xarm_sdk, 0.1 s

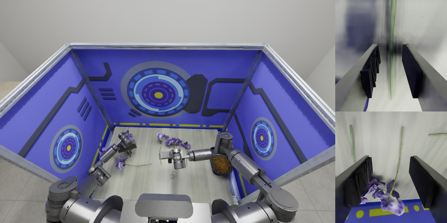R 431 19 158, 28 22 -93, -20 96 17, 41. L 532 384 22, 0 1 -100, 35 -94 -1, 24. Camera -90 -21 1312, 67 3 -75, 3 -100 -2
right.set_servo_cartesian([431.0, 19.0, 158.3, 169.5, 18.1, -171.7])
right.set_gripper_position(359)
left.set_servo_cartesian([531.6, 383.7, 21.5, -179.7, 0.0, 20.2])
left.set_gripper_position(210)

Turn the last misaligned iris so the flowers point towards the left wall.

right.set_servo_cartesian([431.0, 19.0, 158.5, 169.5, 18.1, -171.7])
right.set_gripper_position(361)
left.set_servo_cartesian([531.5, 383.4, 21.5, -179.7, 0.0, 20.1])
left.set_gripper_position(0)
